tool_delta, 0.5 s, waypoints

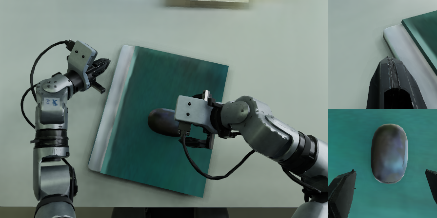R 47 610 102, -56 82 7, 16 2 99, 80. L -149 664 266, 54 55 64, 80 -9 -59, 0. Camera 702, 0 98 21, 100 0 0

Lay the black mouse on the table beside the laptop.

R498502565499500500500 L500501501500500501500
